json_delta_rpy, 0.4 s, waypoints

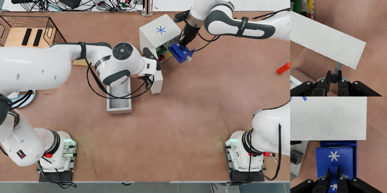R 528 -191 196, -11 15 -98, 55 -82 -19, 15. L 319 21 207, 16 -25 -96, -82 -57 1, 18. Camera -90 27 1044, 34 0 -94, 0 -100 0

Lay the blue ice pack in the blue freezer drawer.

{"right": {"position": {"x": -2.4, "y": -2.2, "z": -12.2}, "rotation": {"roll": 0.1, "pitch": 0.2, "yaw": -0.4}, "grip": 0.00}, "left": {"grip": 0.00}}
